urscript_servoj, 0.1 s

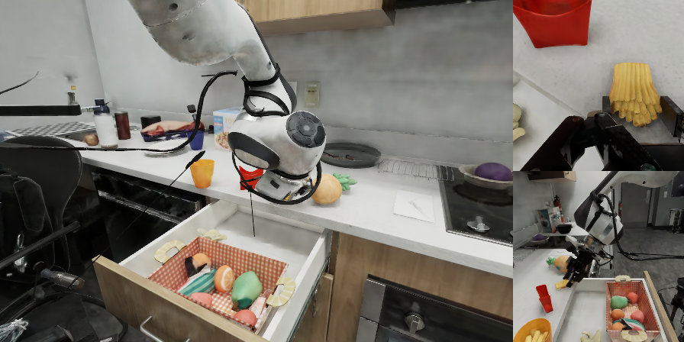R joints -15 29 20 -114 73 156 65, 688 106 213, 45 54 -71, 77 -63 0, 52. Camera 173 -346 551, 64 68 -36, 73 -69 -1
servoj([-0.2558, 0.5091, 0.3525, -1.9887, 1.2772, 2.7203, 1.1327])
rq_move(106)

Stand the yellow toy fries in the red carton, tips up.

servoj([-0.2574, 0.4783, 0.3518, -2.0017, 1.2532, 2.7087, 1.1549])
rq_move(221)
